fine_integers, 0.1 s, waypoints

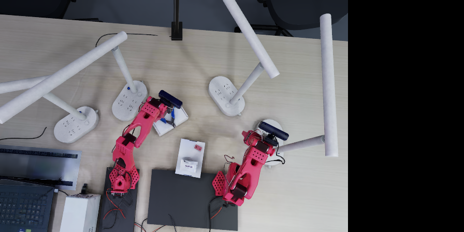R 148 -257 101, 33 -17 -93, -44 -90 1, 40. L 215 77 63, -1 2 -100, -86 51 2, 14. Camera -1 1 885, 26 2 -97, 7 -100 -1
14843,-25743,10081,29175,-6741,5581,3981,21489,7730,6252,15573,-27277,-333,1393

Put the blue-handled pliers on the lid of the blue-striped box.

14839,-25749,10073,29137,-6831,5592,3992,21378,7464,5690,15791,-27185,-262,2459
